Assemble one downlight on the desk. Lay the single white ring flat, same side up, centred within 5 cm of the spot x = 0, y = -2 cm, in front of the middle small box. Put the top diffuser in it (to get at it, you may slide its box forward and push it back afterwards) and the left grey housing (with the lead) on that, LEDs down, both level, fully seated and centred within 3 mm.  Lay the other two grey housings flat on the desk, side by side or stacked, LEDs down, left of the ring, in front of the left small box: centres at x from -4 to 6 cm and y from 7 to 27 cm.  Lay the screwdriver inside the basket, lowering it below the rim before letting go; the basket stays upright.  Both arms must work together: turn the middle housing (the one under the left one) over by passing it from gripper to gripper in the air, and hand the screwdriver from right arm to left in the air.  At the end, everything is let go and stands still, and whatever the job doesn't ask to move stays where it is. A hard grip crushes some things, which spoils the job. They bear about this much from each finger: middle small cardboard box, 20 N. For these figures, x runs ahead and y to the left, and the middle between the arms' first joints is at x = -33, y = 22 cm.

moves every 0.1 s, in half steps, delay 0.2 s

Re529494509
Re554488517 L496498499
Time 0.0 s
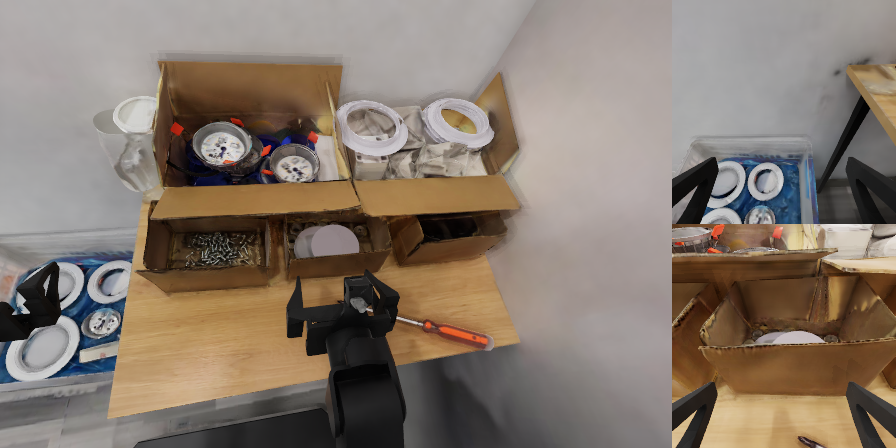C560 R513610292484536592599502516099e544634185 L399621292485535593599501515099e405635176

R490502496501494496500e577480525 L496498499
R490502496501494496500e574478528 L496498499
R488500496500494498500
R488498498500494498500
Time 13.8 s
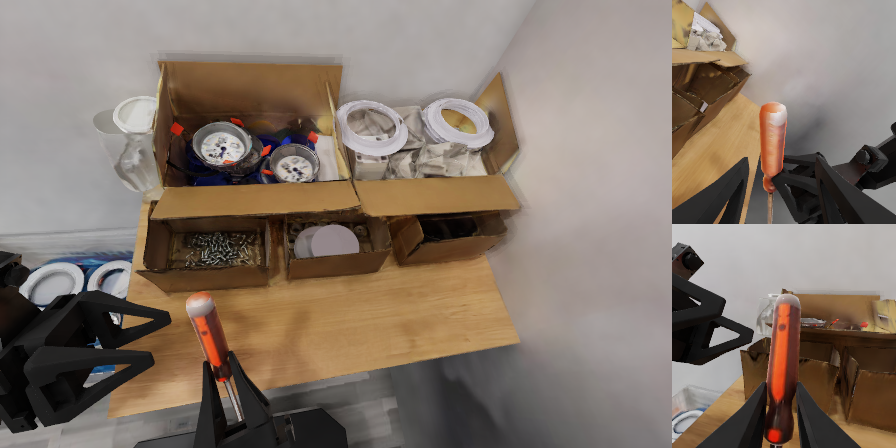C560 R481595262460483590592497540022e563627187 L469585264598496519513440421051e398632196

hold
L521504509
L536506516
L544506519500498500500
L538502514
L523500508
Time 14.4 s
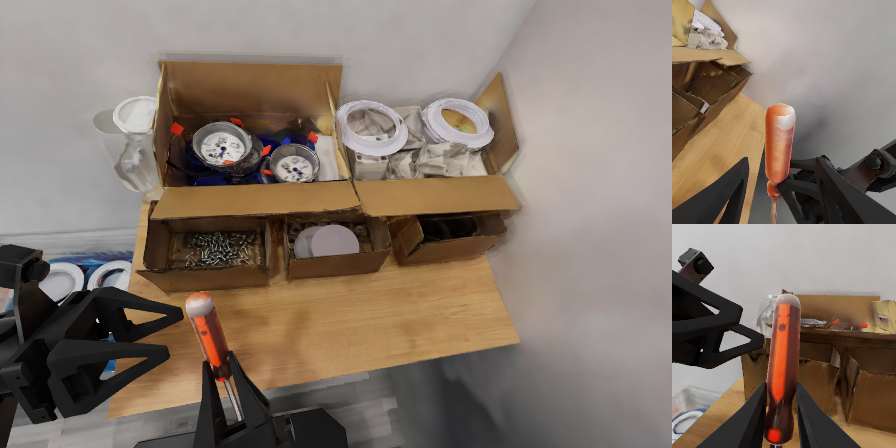C560 R481595262460483590592497540022e563627187 L473586267598496520514439422051e400632198

L519500507
L519498507
L524498504
L521498505
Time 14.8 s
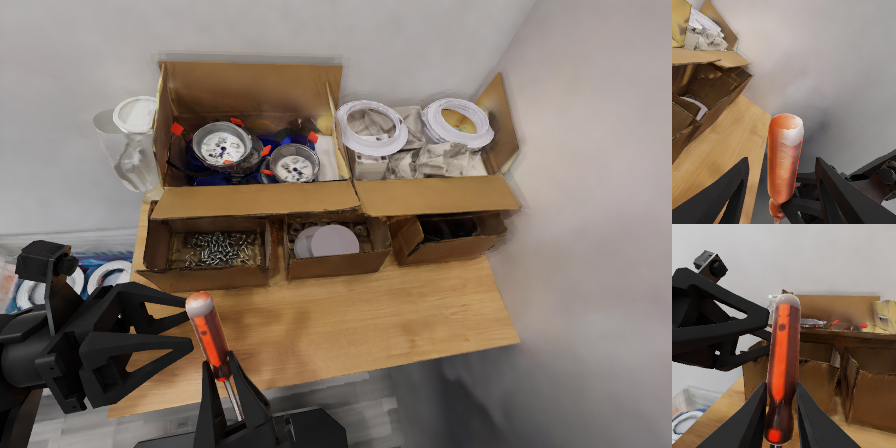C560 R481595262460483590592497540022e563627187 L477586268598496520513439422051e403633200

L519498505
L521498505
L517498505
L512498504
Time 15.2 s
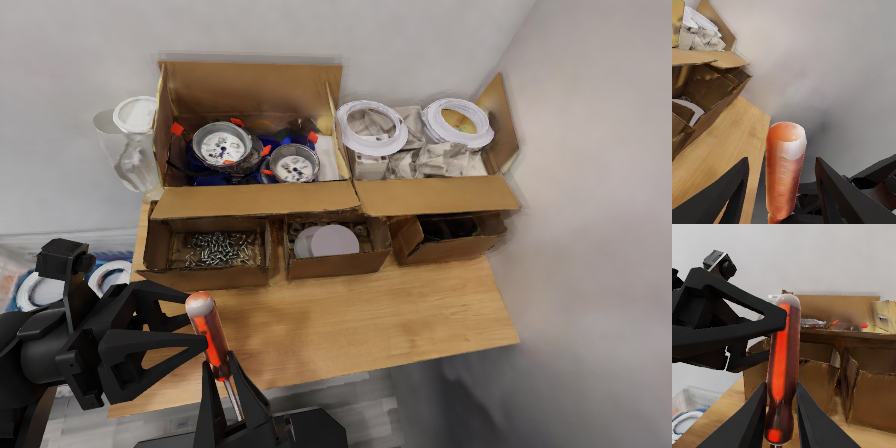C560 R481595262460483590592497540022e563627187 L480586269598496520513440421051e405633201

L506498503
L506498503
L506498503
L504496501
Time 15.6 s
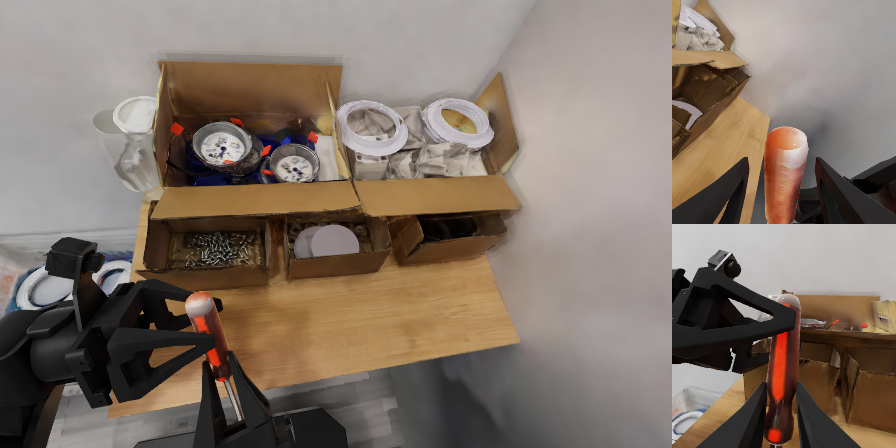C560 R481595262460483590592497540022e563627187 L481586269598496520513440421051e406633201

hold
hold
hold
L500500500500500500460
L500500500500500500460
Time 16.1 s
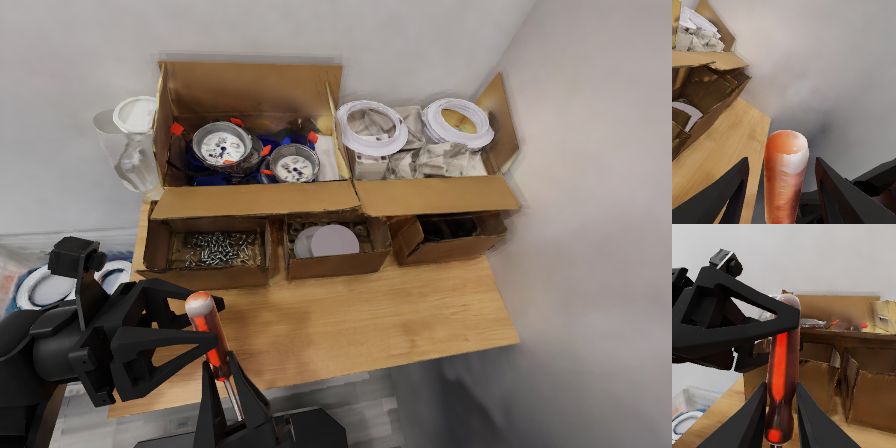C560 R481595262460483590592497540022e563627187 L481586269598496520513440421051e407633202

L500500500500500500463
L500500498500500500476
L500500498500500500476
L500498498500500500476
